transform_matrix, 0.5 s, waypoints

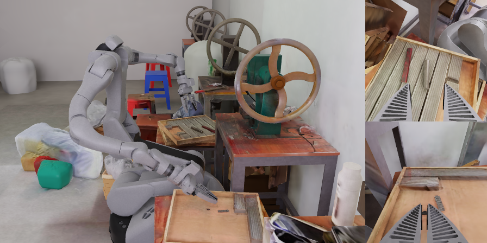R 532 -393 38, 81 3 -58, 3 -100 -1, 11. L 357 491 174, 30 -30 -90, -70 -71 0, 71. Camera 527 -1768 915, -9 93 -34, 99 10 0
right matrix: 0.582 0.033 0.813 0.532 0.013 -0.999 0.032 -0.393 0.813 -0.008 -0.582 0.038; gripper: 0.011
left matrix: 0.644 -0.703 0.302 0.357 -0.635 -0.712 -0.302 0.491 0.427 0.002 -0.904 0.174; gripper: 0.071

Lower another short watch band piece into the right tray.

right matrix: 0.578 0.030 0.816 0.533 0.012 -1.000 0.028 -0.397 0.816 -0.006 -0.578 0.025; gripper: 0.027
left matrix: 0.645 -0.703 0.298 0.357 -0.636 -0.711 -0.300 0.490 0.423 0.004 -0.906 0.174; gripper: 0.072
